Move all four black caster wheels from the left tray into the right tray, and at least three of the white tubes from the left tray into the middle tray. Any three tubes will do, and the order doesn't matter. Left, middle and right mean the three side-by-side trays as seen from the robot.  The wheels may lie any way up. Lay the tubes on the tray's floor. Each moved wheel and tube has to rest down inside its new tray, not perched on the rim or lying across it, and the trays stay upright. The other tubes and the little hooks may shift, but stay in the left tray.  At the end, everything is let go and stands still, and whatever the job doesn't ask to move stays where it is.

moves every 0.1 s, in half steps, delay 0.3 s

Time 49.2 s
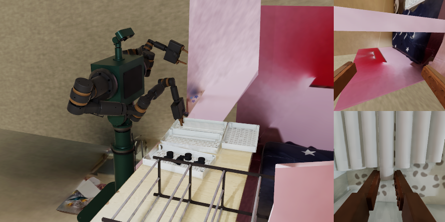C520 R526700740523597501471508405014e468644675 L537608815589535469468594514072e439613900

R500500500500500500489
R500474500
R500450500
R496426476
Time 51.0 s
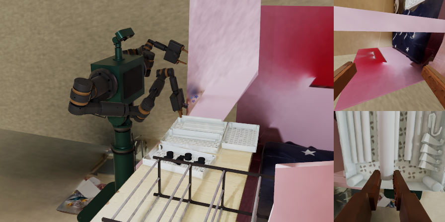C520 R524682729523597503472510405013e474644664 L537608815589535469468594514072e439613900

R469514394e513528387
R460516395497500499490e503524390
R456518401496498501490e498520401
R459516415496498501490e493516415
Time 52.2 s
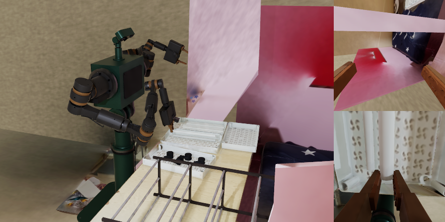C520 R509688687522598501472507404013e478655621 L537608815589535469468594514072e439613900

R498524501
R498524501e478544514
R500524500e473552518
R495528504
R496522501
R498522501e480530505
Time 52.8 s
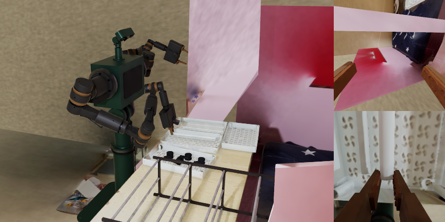C520 R509692687523597500471507404013e475659621 L537608815589535469468594514072e439613900

R500528500e477534506
R498520501503500501514
R500504500502500499512
R499500498500500500508
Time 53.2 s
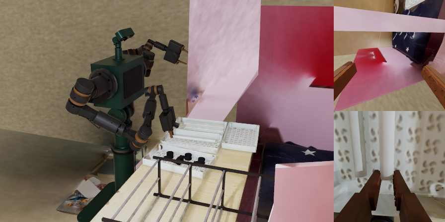C520 R509697687522597501471507404013e472665623 L537608815589535469468594514072e439613900

hold
hold
hold
R500470500
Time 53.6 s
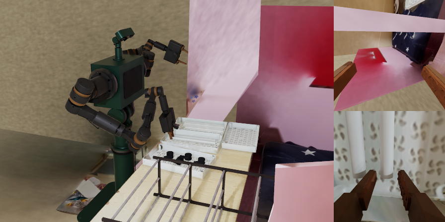C520 R509698688522597502472508404024e471666624 L537608815589535469468594514072e439613900

R500440500
R513432531
R523438560e518468579
R512464540e506488557
R499490515
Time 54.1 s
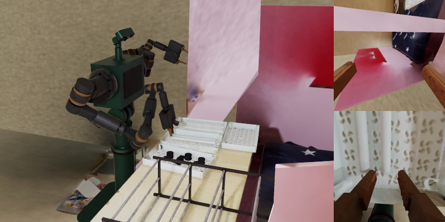C520 R509693687522598501472507404024e473664625 L537608815589535469468594514072e439613900

hold
hold
R503500508e501498504
R509502526e503490520
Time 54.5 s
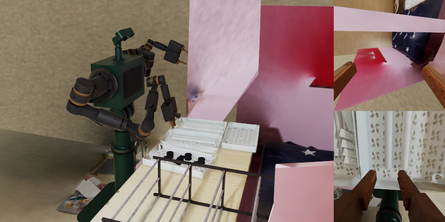C520 R511685695523597502472508404024e475660635 L537608815589535469468594514072e439613900

R516504550501498502500e505482538
R519504570499498504500e506472557
R523506583e505462573
R523506594499498503500e501458580
R521506594e496454584
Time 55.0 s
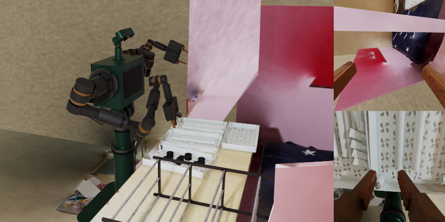C520 R514686702521598502472508404024e476657640 L537608815589535469468594514072e439613900

R519504589496500499500e490454584
R516504579e485454582
R512502570497500497500e481460573
R509502556e481466560
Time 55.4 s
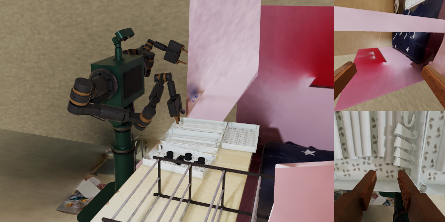C520 R519687719519598502472507404024e476650654 L537608815589535469468594514072e439613900

R506502540497500499500e483474547
R504500522e489484527
R500500511e495494510
hold
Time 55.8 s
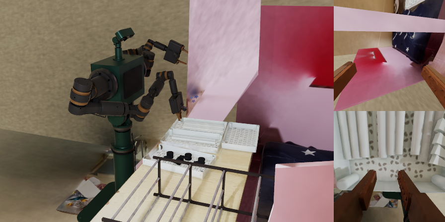C520 R522688733521598499472505404024e473642669 L537608815589535469468594514072e439613900

hold
hold
hold
R500510500
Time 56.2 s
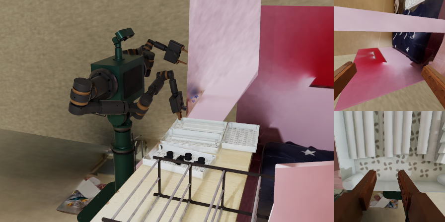C520 R522688736521598498472504404024e471640673 L537608815589535469468594514072e439613900

R500524500
R499518498
R501518497e486524507
R502526499e481530511
R496522501
R498516501
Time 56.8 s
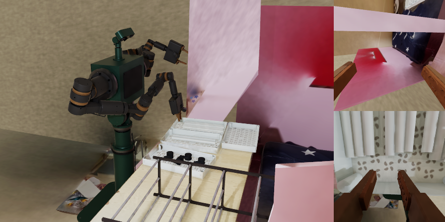C520 R522692736521598498472504404024e470641673 L537608815589535469468594514072e439613900

R504520499
R502514499e497506499 Le500500500
R502514499
R504520501
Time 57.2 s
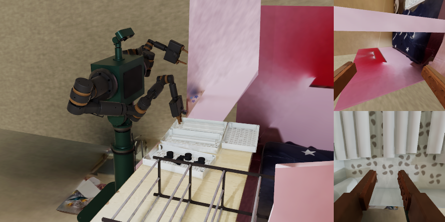C520 R522696737521598499472505404024e468645674 L537608815589535469468594514072e439613900

R509514497
R517504494
R520500495
R519500493
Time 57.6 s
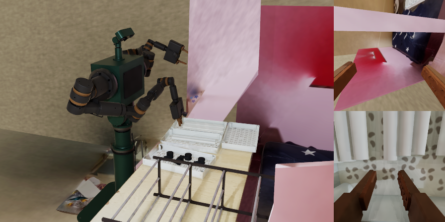C520 R523699737521598499472505404024e467646675 L537608815589535469468594514072e439613900

R509500497
hold
R500500500499500498476
R500498500499500498476
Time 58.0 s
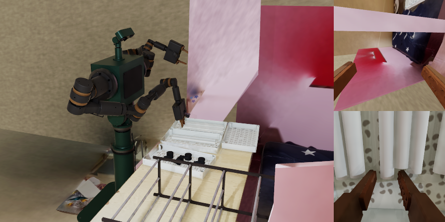C520 R527700735521598498472504404024e468645675 L537608815589535469468594514072e439613900

R500498500500500500485
R500500500500500500489
R500500500500500500489
R500500500500500500489
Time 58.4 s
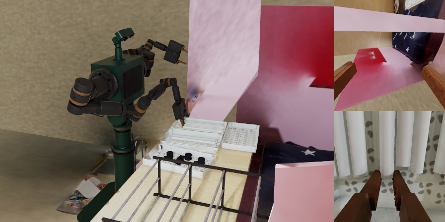C520 R527699735522598498472504404013e468644675 L537608815589535469468594514072e439613900

R500476500
R500450500
R494424477
R486410454
R494446470e510508480
R500486494e495510504
